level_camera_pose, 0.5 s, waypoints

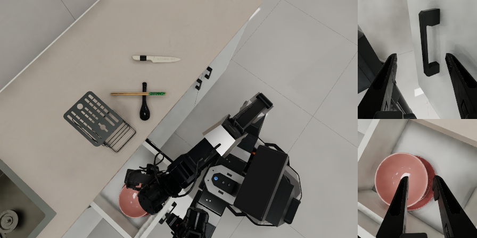R -148 760 -53, -72 70 -4, 15 21 97, 27. L -26 897 -202, -40 90 15, -64 -39 66, 61. Camera 802, 0 97 23, 100 0 0
R463690237428570496515521597027 L494724199460590515436461566061

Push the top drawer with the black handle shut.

R470680251435576500515513598040 L481725209454586520438453562060
